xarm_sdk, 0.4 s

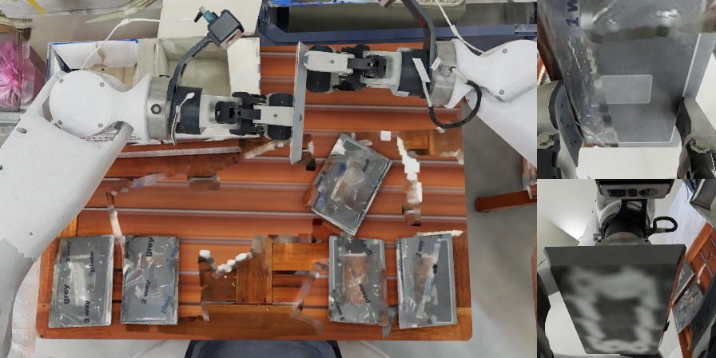R 482 11 251, 1 100 0, 31 0 -95, 104. L 421 16 236, 1 -100 -1, -31 -1 95, 72. Camera 166 31 988, 23 2 -97, 7 -100 0
right.set_servo_cartesian([481.8, 10.5, 250.7, -89.8, -18.3, -0.5])
right.set_gripper_position(698)
left.set_servo_cartesian([421.2, 15.6, 235.7, 90.3, -17.9, 0.4])
left.set_gripper_position(482)

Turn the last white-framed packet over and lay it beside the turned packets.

right.set_servo_cartesian([481.5, -3.2, 250.9, -90.0, -18.4, -0.5])
right.set_gripper_position(701)
left.set_servo_cartesian([420.9, 21.2, 234.4, 90.4, -17.7, 0.5])
left.set_gripper_position(213)
